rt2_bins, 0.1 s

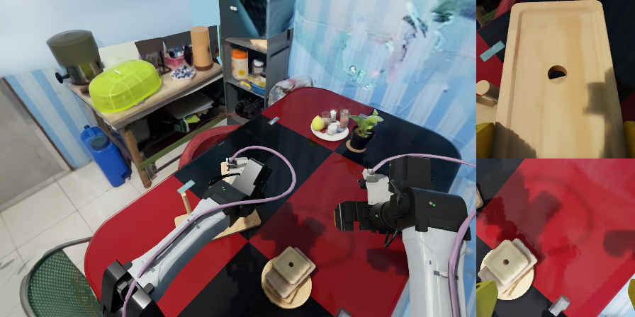R 273 -275 299, 46 2 -89, -1 -100 -2, 94. L 396 35 250, 72 11 -69, 12 -99 -3, 87. Camera -49 4 852, 69 4 -72, 2 -100 -3

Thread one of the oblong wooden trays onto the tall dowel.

0 128 128 128 128 128 128 0 126 138 129 127 126 128 132
